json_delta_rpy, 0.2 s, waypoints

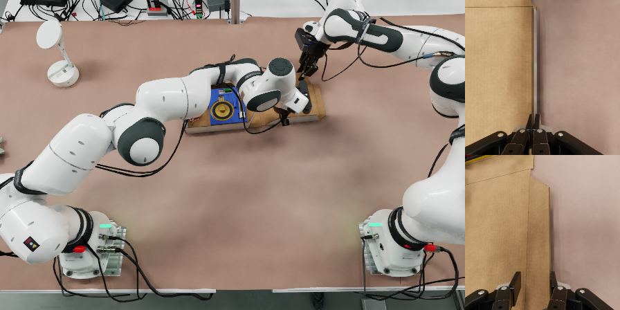R 645 -273 30, -31 34 -89, 95 10 -30, 40. L 429 -183 33, 1 -17 -99, -100 -9 1, 4. Camera -91 14 1037, 34 1 -94, 0 -100 -1

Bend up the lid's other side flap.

{"right": {"position": {"x": -20.7, "y": -3.9, "z": 13.1}, "rotation": {"roll": -1.4, "pitch": -4.4, "yaw": -0.1}}, "left": {"position": {"x": -0.3, "y": 0.1, "z": 0.1}, "grip": 0.00}}
